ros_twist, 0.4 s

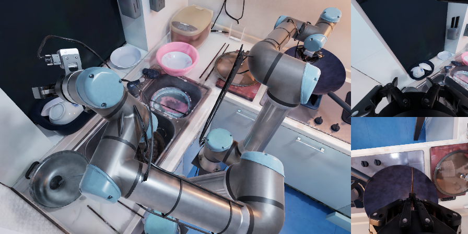R -151 -879 437, -1 -18 -98, 100 -5 0, 6. L 393 127 813, 81 -6 -59, -33 -87 -36, 88. Camera -127 299 1315, 32 -46 -83, -82 -57 0

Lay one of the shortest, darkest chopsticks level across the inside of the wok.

right_twist: {linear: {x: -0.178, y: -0.064, z: -0.226}, angular: {x: 0.00, y: 0.00, z: 0.00}}
right_gripper: {position: 0.000}
left_twist: {linear: {x: 0.000, y: 0.000, z: 0.000}, angular: {x: 0.00, y: 0.00, z: 0.00}}
left_gripper: {position: 0.088}
